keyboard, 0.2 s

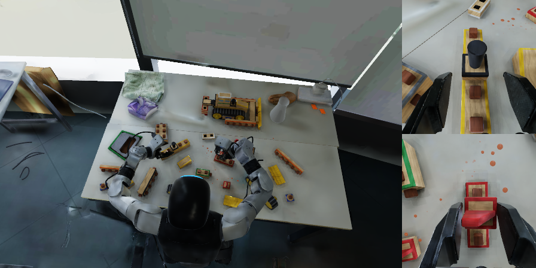R 103 1043 502, -45 87 20, 41 0 91, 31. L -151 1046 539, 73 52 44, 52 -1 -85, 51. Camera 1107, 0 86 51, 100 0 0

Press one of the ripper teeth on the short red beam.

R> d3 f4 s2 q1 x31 L> x1
